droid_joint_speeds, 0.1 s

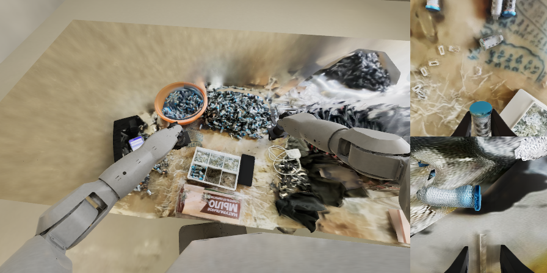R joints -50 -35 94 37 -82 -45 8, 602 -412 12, 3 2 -100, 15 -99 -2, 27. L joints 30 32 -60 -78 111 29 -58, 571 135 105, 20 -4 -98, 26 -96 9, 16. Torso joints -103. Base. Head -6 62. Camera 166 52 931, 47 -5 -88, -11 -99 0

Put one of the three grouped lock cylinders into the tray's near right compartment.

[0.03, -0.01, -0.01, 0.10, 0.00, 0.07, -0.17, 0.71, 0.07, 0.09, -0.50, -0.23, 0.14, -0.06, 0.07, 1.00, 0.000, 0.000, 0.000, 0.00, 0.00, 0.00]
